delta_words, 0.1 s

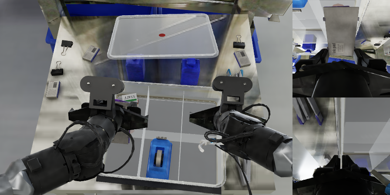R 151 638 303, 6 83 56, -99 0 11, 3. L -94 568 299, 10 68 73, -99 1 13, 55. Camera 705, -5 87 49, 100 5 0

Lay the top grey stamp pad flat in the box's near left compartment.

R right 0 close 3 L right 7 down 20 near 2 ccw 2 close 13
